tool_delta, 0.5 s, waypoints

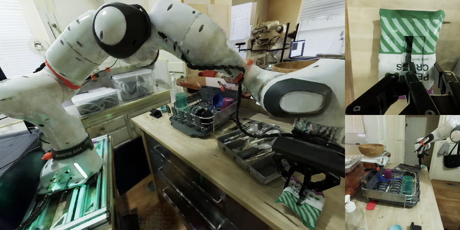R 310 399 270, -8 99 -8, -65 1 76, 25. Camera 443, -5 43 90, 99 11 0

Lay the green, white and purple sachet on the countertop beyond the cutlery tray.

R497495503499494502475
